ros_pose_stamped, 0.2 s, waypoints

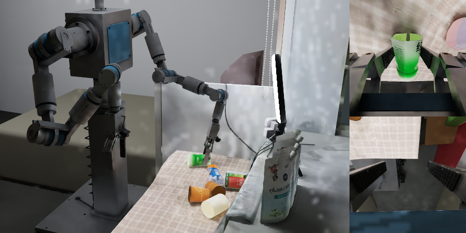R 276 -416 279, -1 0 -100, 1 -100 0, 93. L 445 207 28, -18 -22 -96, 35 -92 14, 56. Camera 943 -1618 964, -32 88 -34, 94 34 0
right_pose: {position: {x: 0.2762, y: -0.4159, z: 0.2789}, orientation: {x: 1.000, y: 0.005, z: -0.007, w: 0.000}}
right_gripper: {position: 0.0927}
left_pose: {position: {x: 0.4450, y: 0.2069, z: 0.0283}, orientation: {x: 0.975, y: 0.170, z: -0.111, w: 0.093}}
left_gripper: {position: 0.0561}

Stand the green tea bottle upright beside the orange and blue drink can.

right_pose: {position: {x: 0.2762, y: -0.4160, z: 0.2790}, orientation: {x: 1.000, y: 0.005, z: -0.007, w: 0.000}}
left_pose: {position: {x: 0.4454, y: 0.2062, z: 0.0319}, orientation: {x: 0.975, y: 0.170, z: -0.106, w: 0.094}}
left_gripper: {position: 0.0495}
